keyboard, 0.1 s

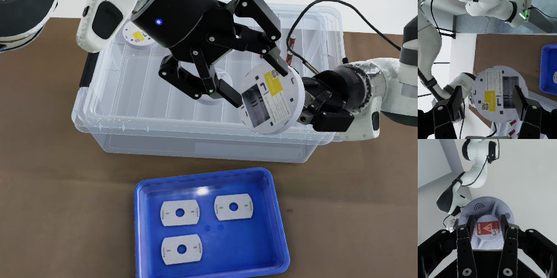R 94 456 315, -76 -44 -49, 58 -12 -80, 44. L 56 376 290, 71 67 -22, -70 71 -9, 69. Camera 910, -1 87 50, 100 1 0

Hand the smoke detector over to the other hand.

R> x38 L> d2 f2 w1
